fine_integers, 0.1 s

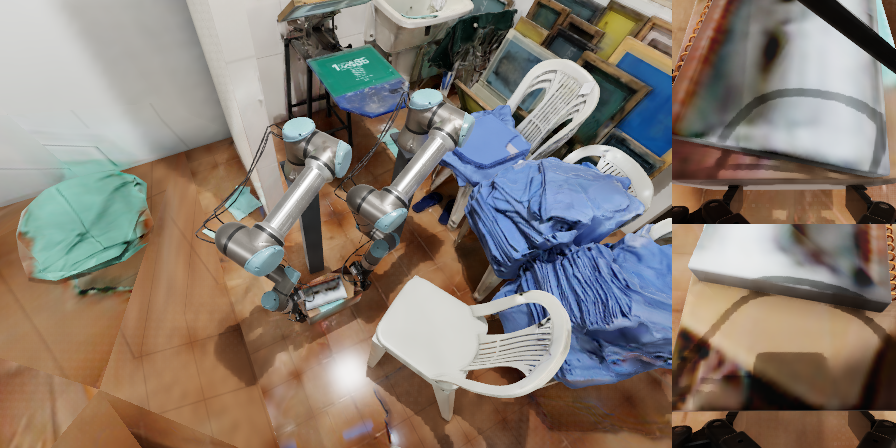R -292 116 -579, -3 37 -93, 99 14 2, 88. L -333 406 -576, 8 -39 -92, -99 -13 -2, 88. Camera -914 440 999, 52 -19 -83, -34 -94 0
-29227,11575,-57880,-18567,-21519,-3875,8760,-33290,40554,-57636,21434,-18819,4691,8760

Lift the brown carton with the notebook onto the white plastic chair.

-29912,11424,-55396,-18366,-21524,-3956,8760,-34296,39566,-55502,21576,-18654,4744,8760
